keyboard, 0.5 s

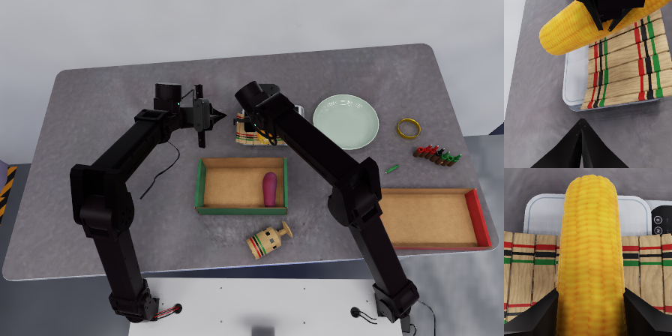R -3 781 492, 0 87 50, 100 1 -2, 41. L -129 763 509, 71 57 41, -2 59 -80, 0. Camera 878, -5 91 41, 100 5 0

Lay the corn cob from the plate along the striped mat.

R> a4 f18 s1 x6
